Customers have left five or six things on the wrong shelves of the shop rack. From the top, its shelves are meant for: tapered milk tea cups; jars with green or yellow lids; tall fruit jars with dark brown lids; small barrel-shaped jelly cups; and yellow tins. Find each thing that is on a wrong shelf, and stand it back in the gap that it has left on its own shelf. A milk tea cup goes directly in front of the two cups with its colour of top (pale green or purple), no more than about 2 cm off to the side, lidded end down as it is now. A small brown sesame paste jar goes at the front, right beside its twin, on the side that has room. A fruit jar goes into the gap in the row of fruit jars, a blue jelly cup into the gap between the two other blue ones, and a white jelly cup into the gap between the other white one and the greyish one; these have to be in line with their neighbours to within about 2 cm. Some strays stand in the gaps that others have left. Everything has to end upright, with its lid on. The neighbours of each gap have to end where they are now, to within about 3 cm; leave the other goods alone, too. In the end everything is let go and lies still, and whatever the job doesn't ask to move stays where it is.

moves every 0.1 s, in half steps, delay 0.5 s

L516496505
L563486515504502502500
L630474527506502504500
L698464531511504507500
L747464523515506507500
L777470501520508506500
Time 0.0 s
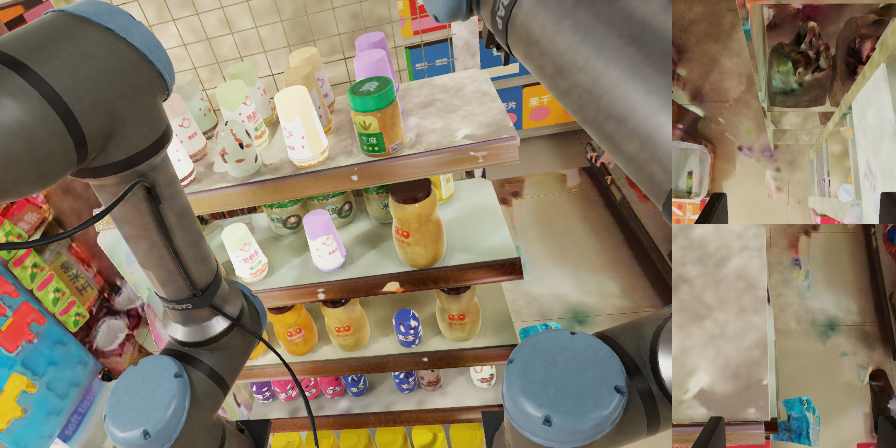C539 R553576415504588547600498494088 L320575433506588547600498493088

L787482478522508504500
L781496451524508500500
L759512431524510498500
L725522421524510496500
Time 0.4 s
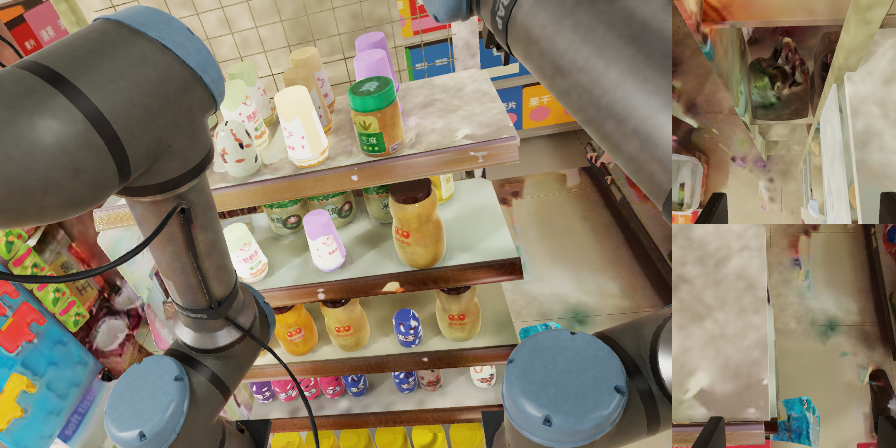C539 R553576415504588547600498494088 L345571437504586551600501491088

L681526423521510494500
L632524433517508493500
L580516455510506495500
L536506479504502498500
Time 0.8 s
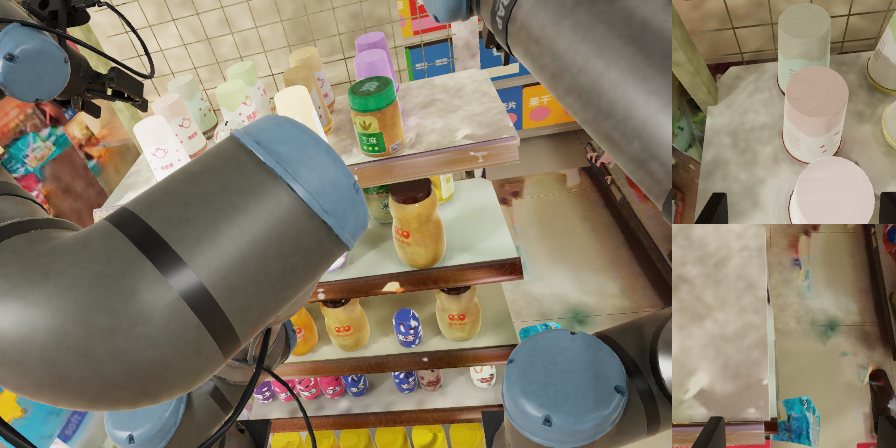C539 R553576415504588547600498494088 L401569431506577563599504486088

L510500495
hold
hold
hold
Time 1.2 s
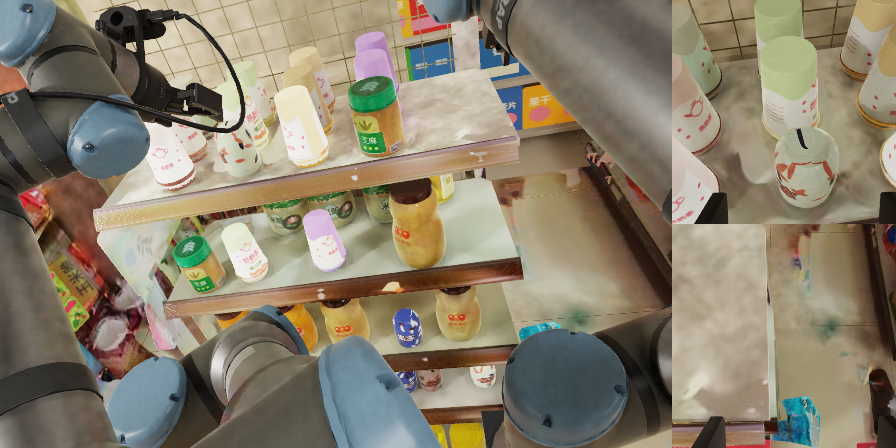C539 R553576415504588547600498494088 L428574418512570571598502481088

hold
L503506508506492499500
L507514515510484499500
L510524519518478498500
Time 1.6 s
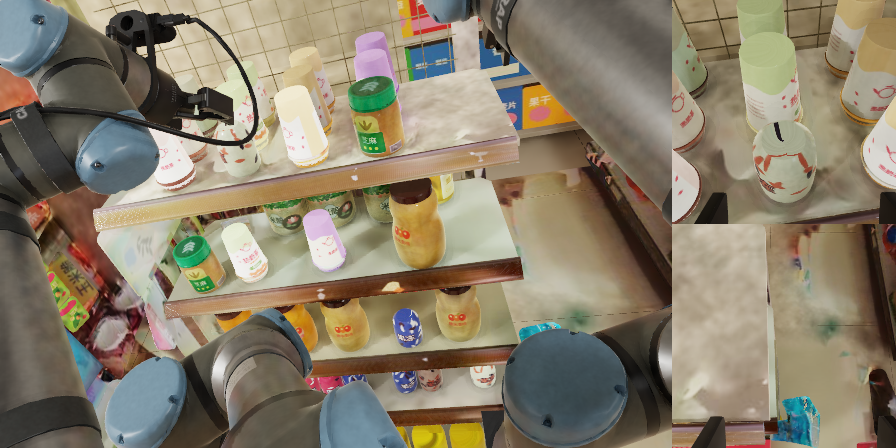C539 R553576415504588547600498494088 L429574418512570571598502481088

L509526517520476498500
L507528515526474498500
L507528513528472498500
L505528512532474499500
L503528510532478499500
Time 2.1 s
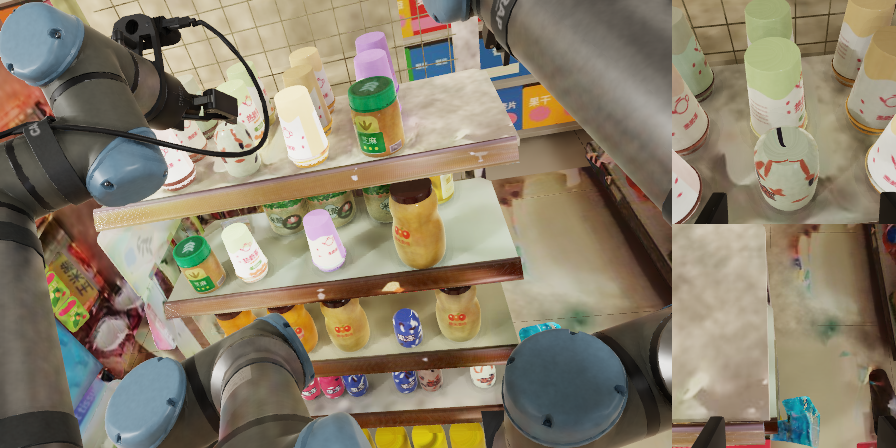C539 R553576415504588547600498494088 L430575419508566575599503487088

L499526508532482501500
L497526508532484503500
L497522510530486505500
L497522514528488504500
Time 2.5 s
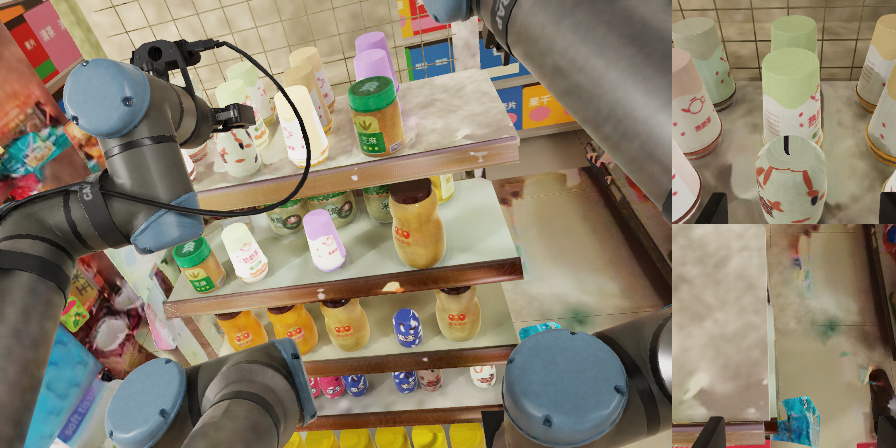C539 R553576415504588547600498494088 L431579422495553585600503504088

L494518520522492502500
L494516526518496502500
L494510520512498501500
L496506518506502502500
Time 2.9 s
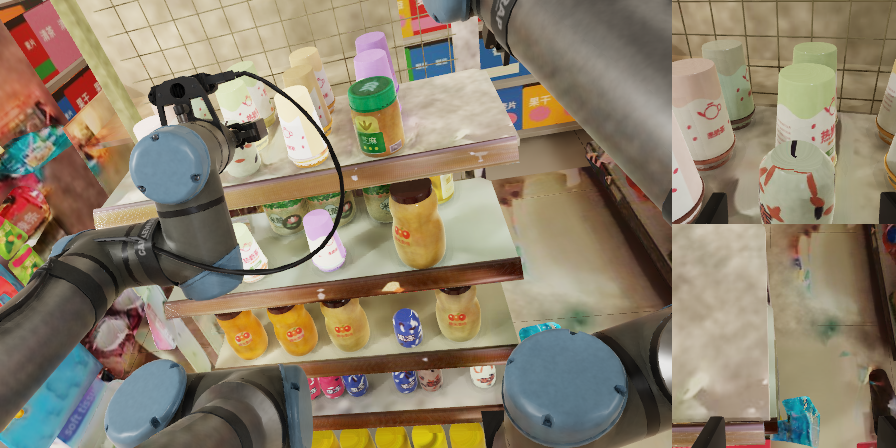C539 R553576415504588547600498494088 L431584424483531593599501517088

L495504518504502500500
L496504520
L496504520502502500500
L496502518
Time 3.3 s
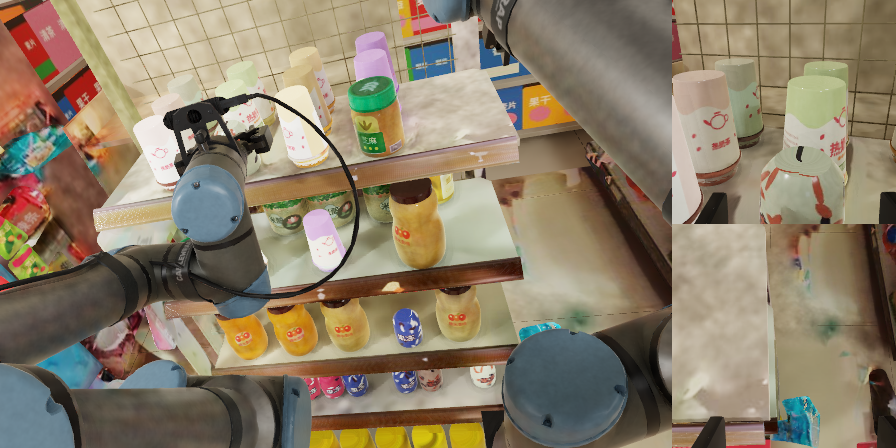C539 R553576415504588547600498494088 L430586428480520596598500521088

L496500518500504500500
L499500514
L497500514500504500500
L497500512
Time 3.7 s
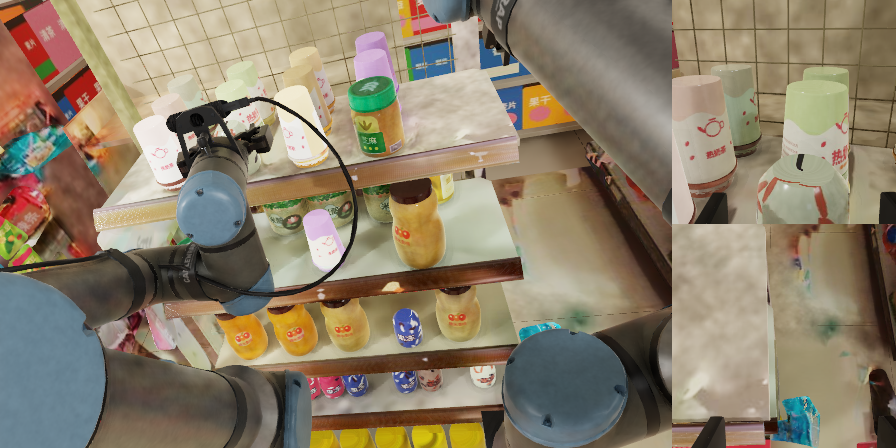C539 R553576415504588547600498494088 L429587431481517597598500520088

L497500510
L499500508500502500500
L499500508
L499500506500502500460
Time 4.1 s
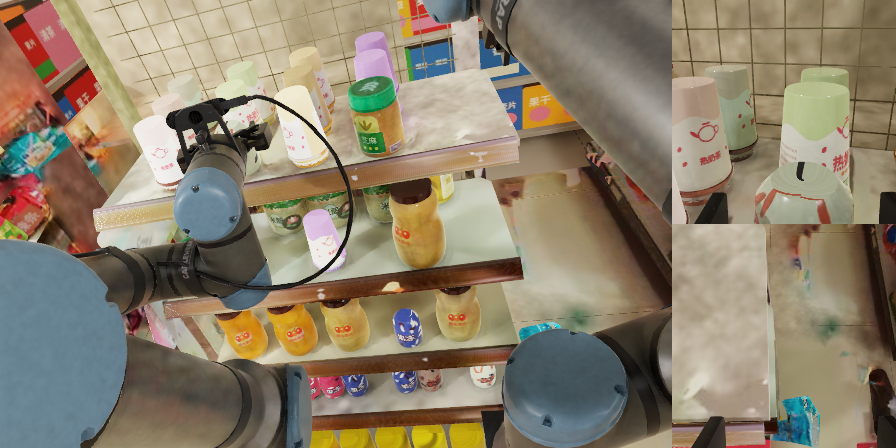C539 R553576415504588547600498494088 L429587434482517597598500518088

L500500502500502500460
L500500500500502500460
L500500500500500500460
L500502500500500500460
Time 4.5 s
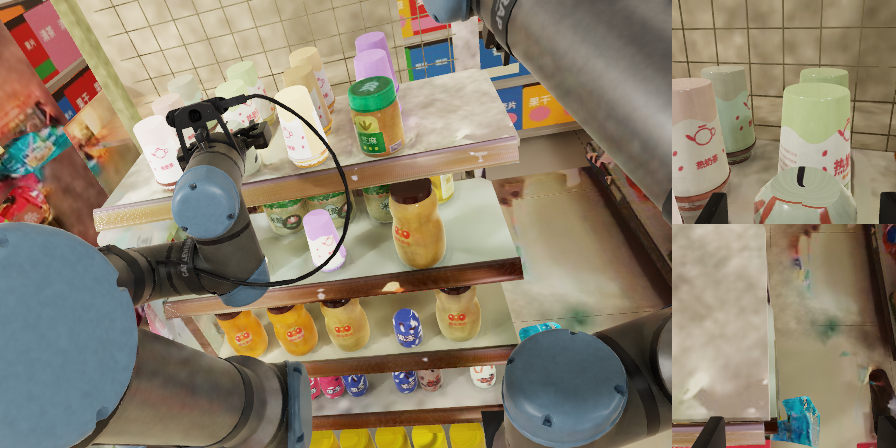C539 R553576415504588547600498494088 L428587436484517597599500517088

L500500500500500500460
L500500500500500500460
hold
hold
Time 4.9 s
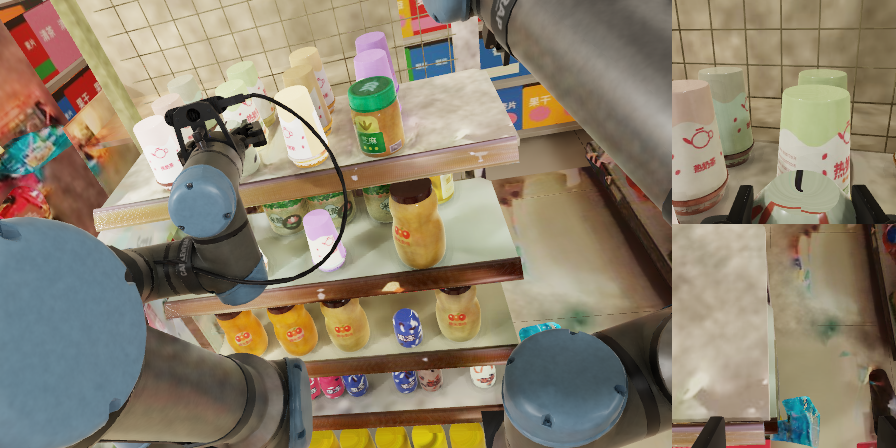C539 R553576415504588547600498494088 L428587436485517597599500516060

hold
hold
L500496500
L500492500
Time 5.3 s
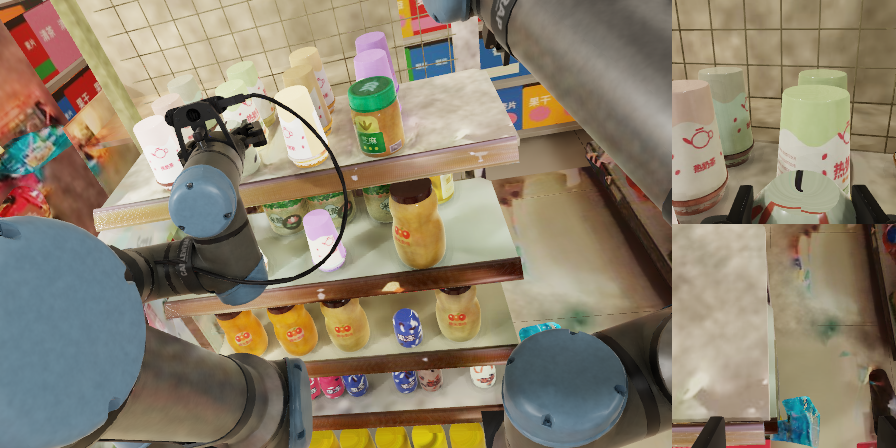C539 R553576415504588547600498494088 L428587436484517597599500516060

L500482500
L500476498
L500480498
L500492498
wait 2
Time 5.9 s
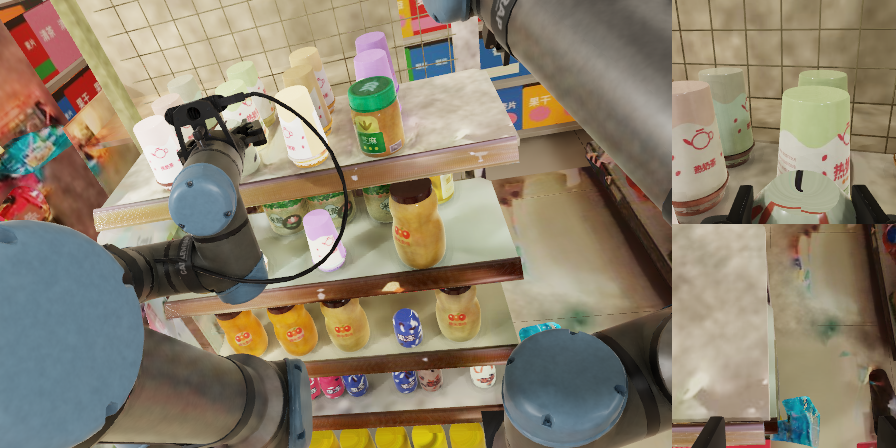C539 R553576415504588547600498494088 L428586436484517597599500516060

hold
hold
L504496496502500502490
L515490485506500504490
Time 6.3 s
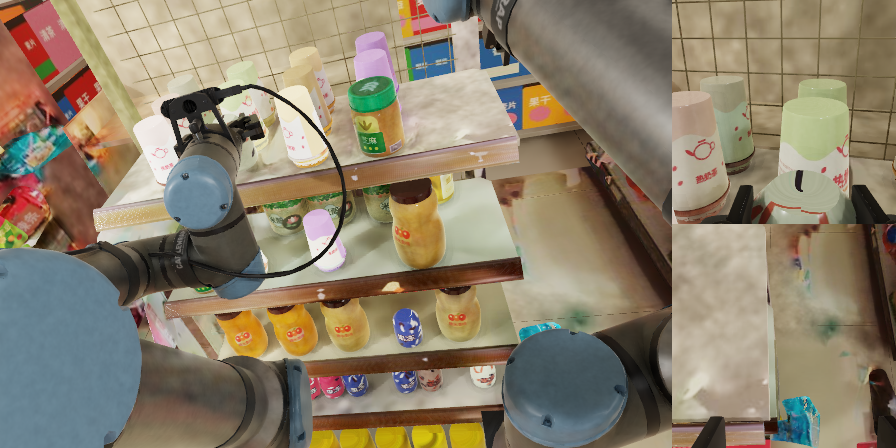C539 R553576415504588547600498494088 L428583436484517597599500516060

L531482466509502509490
L545474446515502509490
L551468424519502510490
L552466408522500506490
L543468393522500504490
L532472386520500500490
L516480387518500496490
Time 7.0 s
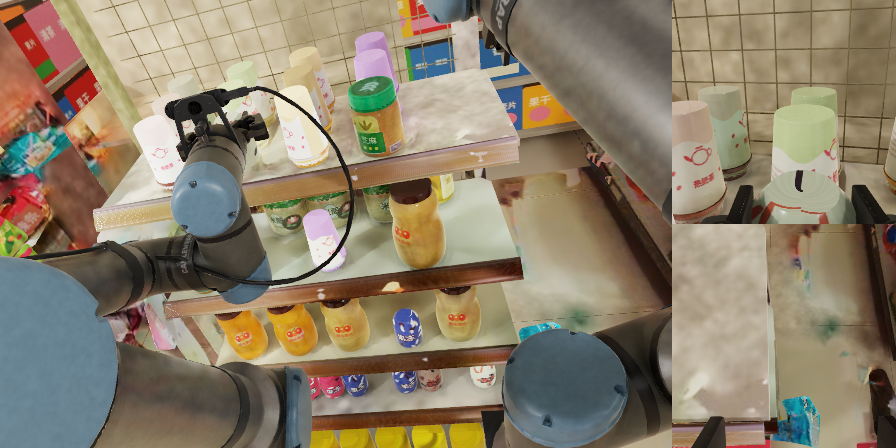C539 R553576415504588547600498494088 L433580431484511598599503515060

L503490396515500493490
L493498411511500491490
L490502429507500493490
L492504457502500494490
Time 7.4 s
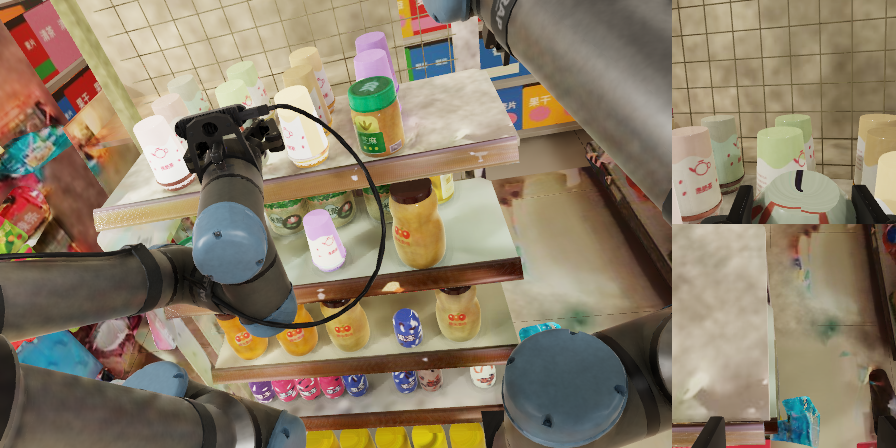C539 R553576415504588547600498494088 L440575415484499599599504516060

L498504480
L498502496
hold
hold
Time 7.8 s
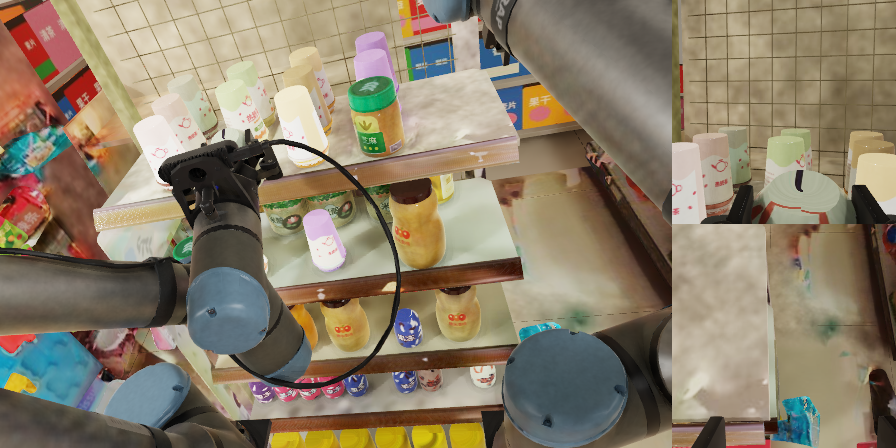C539 R553576415504588547600498494088 L441573397484491598599498516060

hold
hold
L510504503
L531516509500508502490
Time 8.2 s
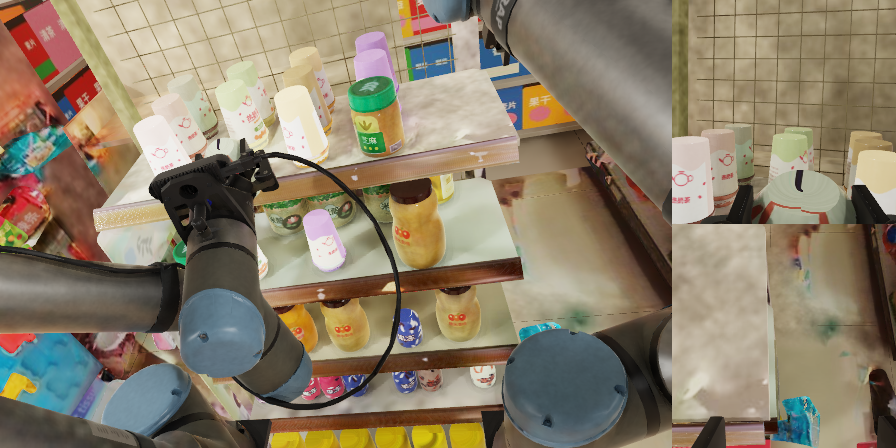C539 R553576415504588547600498494088 L440573393484490598599496516060

L563534515498518504490
L595556518494528505490
L621578516490534505490
L640598508487540507490
L649614496487544507490
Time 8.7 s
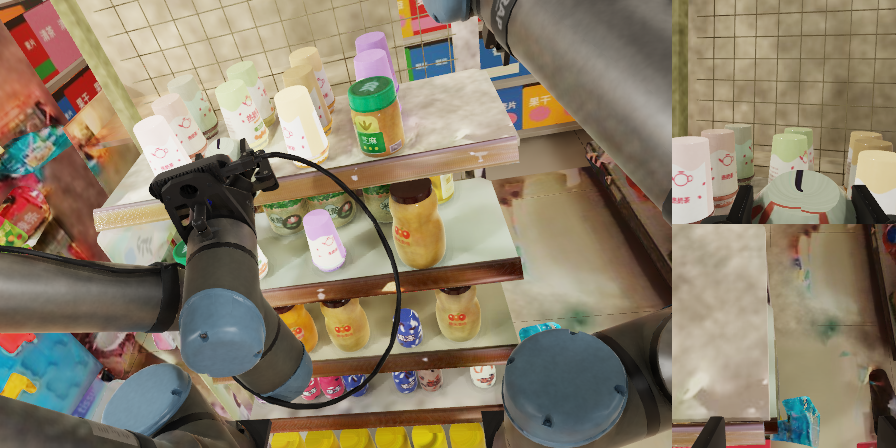C539 R553576415504588547600498494088 L441574394484490598599496516060

L652630481485548507490
L646642464481548506490
L635648447479548506490
L618646436479546508490
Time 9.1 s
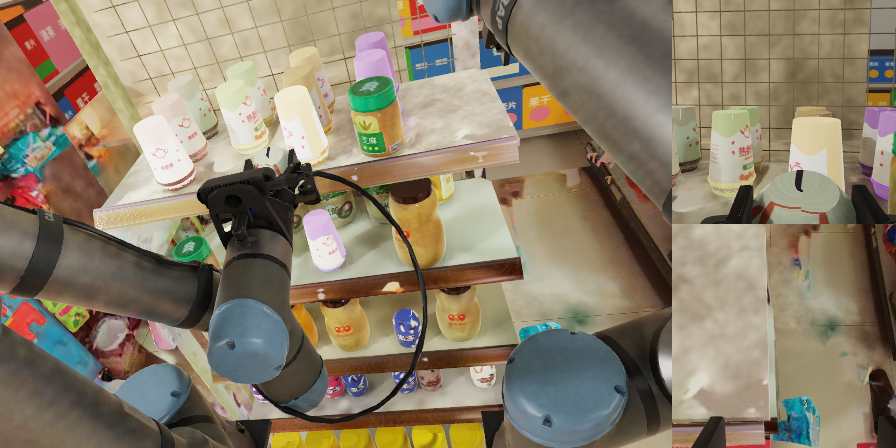C539 R553576415504588547600498494088 L458584396501494600600499499060

L598638428481542506490
L578624426481536506490
L558604433484530505490
L541578445488524505490
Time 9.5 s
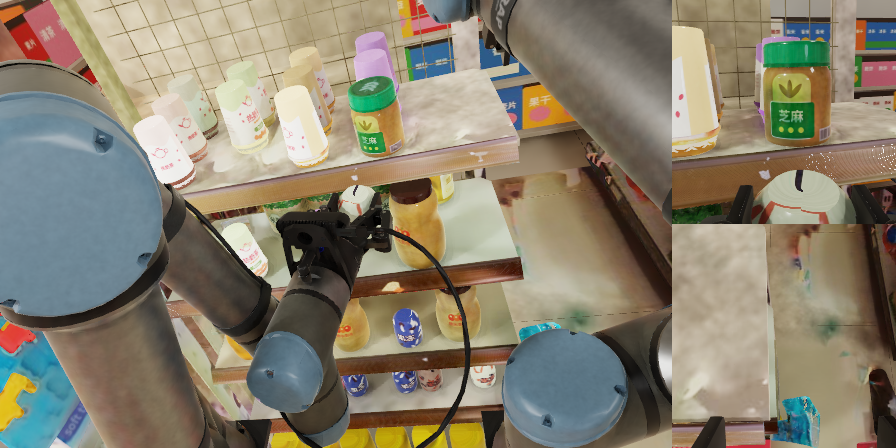C539 R553576415504588547600498494088 L488611391534506594594502466061

L523550466492514503490
L509522483496506502490
L502506496
hold
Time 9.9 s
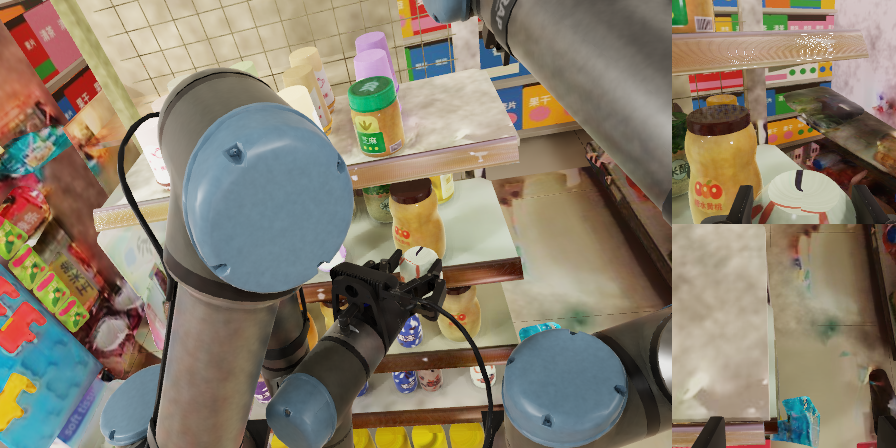C539 R553576415504588547600498494088 L502632380553517583585500447061

hold
hold
hold
L504504502
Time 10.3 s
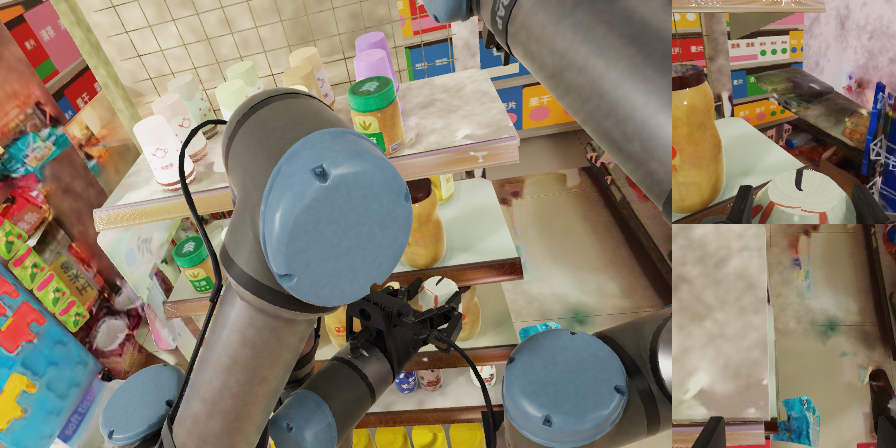C539 R553576415504588547600498494088 L506640374559522577580499440061

L517516509
L534534521502502498490
L551558532
L563580541502504496490
L570602548
L570622552502504496490
L564644554502504496490
L554664553504506496490
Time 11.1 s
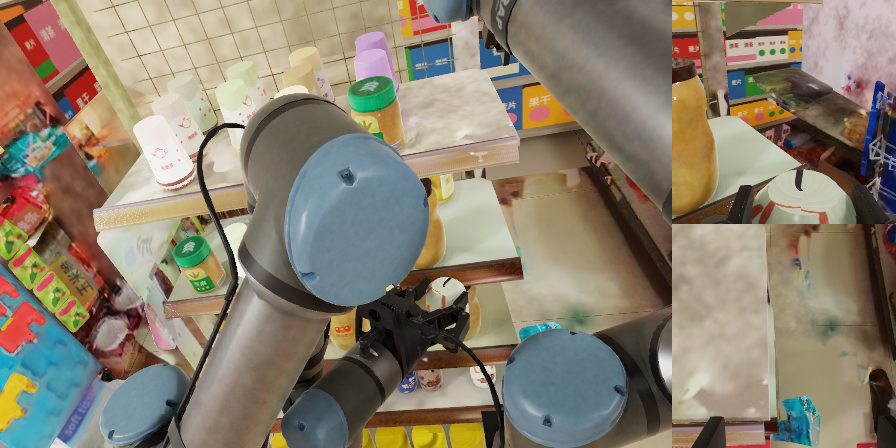C539 R553576415504588547600498494088 L510644376560521577579499439061

L538678547504506496490
L521688538504506496490
L502696528504506494490
L483698515504506494490
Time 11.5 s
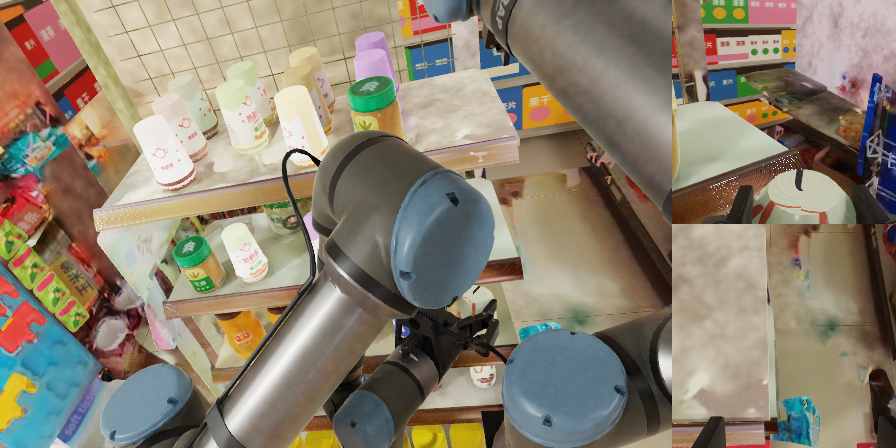C539 R553576415504588547600498494088 L522662385562519576578498437061

L464694499506506497490
L449684484506504497490
L440670471506504497490
L433652462504504496490
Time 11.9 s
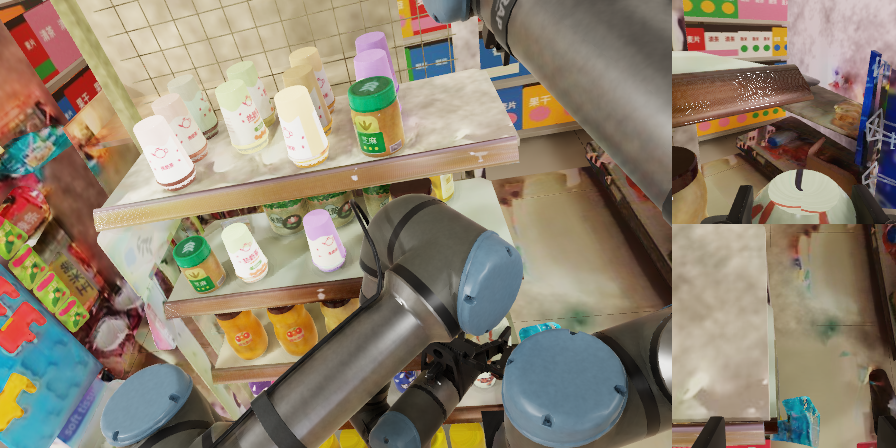C539 R553576415504588547600498494088 L529699394566514574575497434061

L431634456504504498490
L436610454504504498490
L444588455
L457562464504502498490
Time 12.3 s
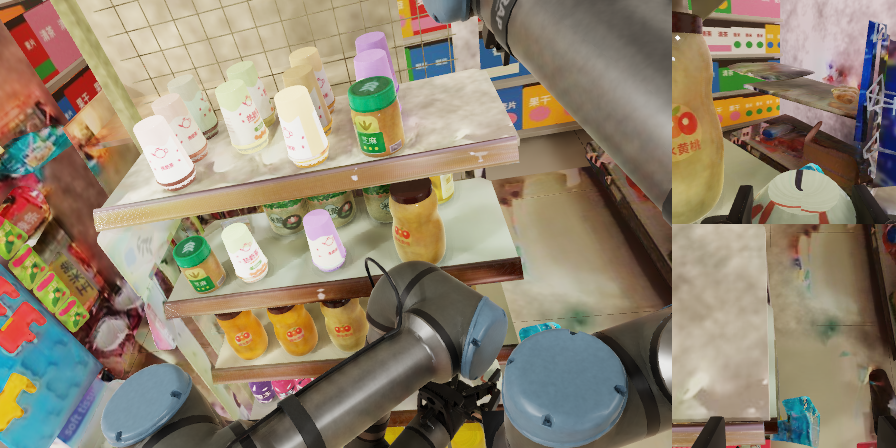C539 R553576415504588547600498494088 L522729393568510573573497432061

L472536476
L489514491
L496504498
hold
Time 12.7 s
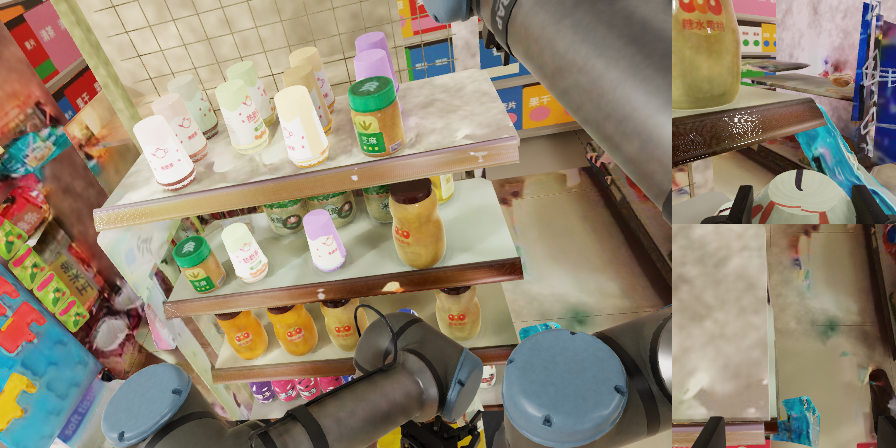C539 R553576415504588547600498494088 L511752385570507571571498430061

hold
hold
hold
L501508510498498500490
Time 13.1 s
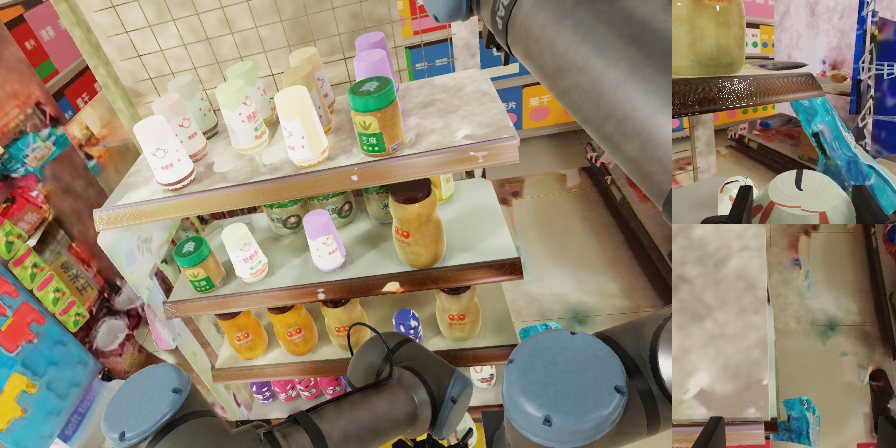C539 R553576415504588547600498494088 L506758381570506571571499430061

L503530540496488502490
L505558579494474503490
L507580611494460505490
L510584621492452505490
L510578619494450505490
L510560601496454506490
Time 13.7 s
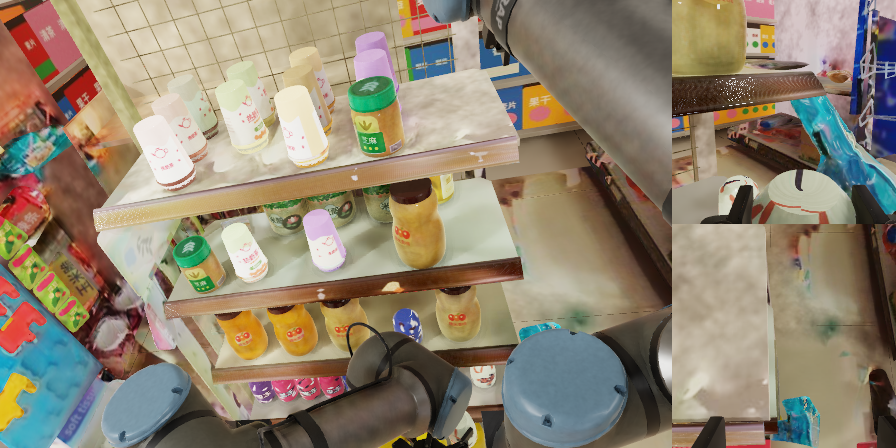C539 R553576415504588547600498494088 L506759383570506572572498430061

L507542579498464504490
L506524549498476504490
L502510520500490502490
L502502504
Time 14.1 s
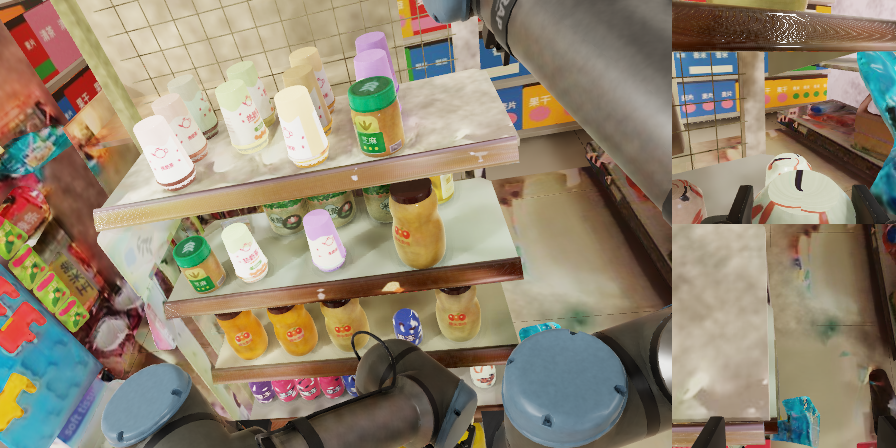C539 R553576415504588547600498494088 L507772402550511586586498450061

hold
hold
hold
hold
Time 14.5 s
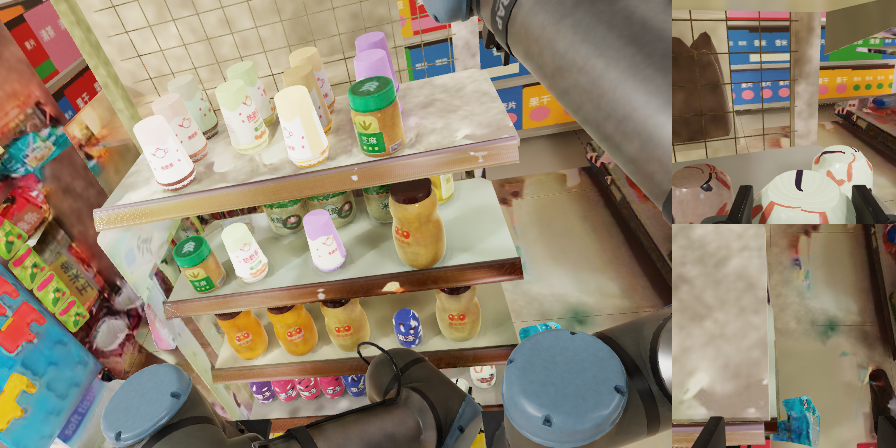C539 R553576415504588547600498494088 L509780415531514594595500469061

L499504510498492500490
L500508522498486500490
L502506522498488500490
L504506524498486500490
L502508524498484500490
L504506524498484500490
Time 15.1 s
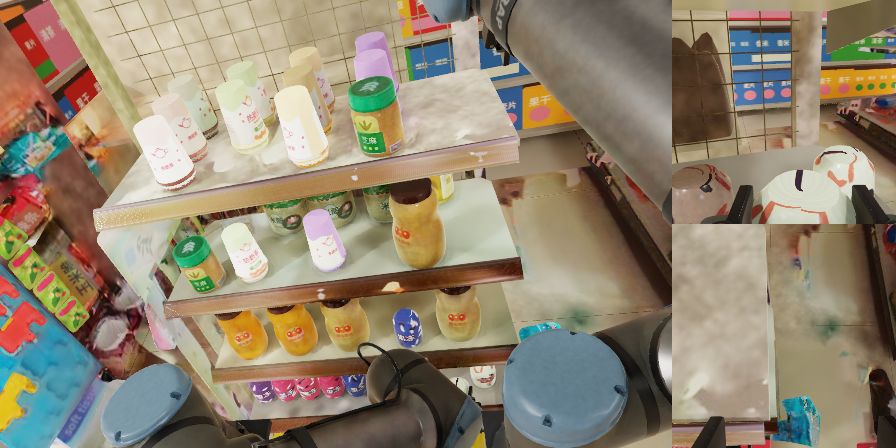C539 R553576415504588547600498494088 L509780415530514594595500469061

L504506522500486500490
L502510520498484500490
L504508522500484498490
L500512518498488500490
